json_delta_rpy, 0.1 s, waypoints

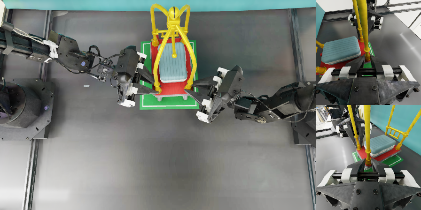R 63 -61 82, 41 85 -33, 90 -44 0, 15. L 58 37 85, -17 -86 -49, -98 19 0, 15. Camera -134 3 680, 23 5 -97, 2 -100 -4

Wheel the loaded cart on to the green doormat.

{"right": {"position": {"x": -0.6, "y": -1.6, "z": -2.9}, "rotation": {"roll": -0.8, "pitch": 0.2, "yaw": -0.7}, "grip": 0.60}, "left": {"position": {"x": -0.8, "y": -1.0, "z": -3.9}, "rotation": {"roll": 0.5, "pitch": 0.2, "yaw": 0.2}, "grip": 0.60}}
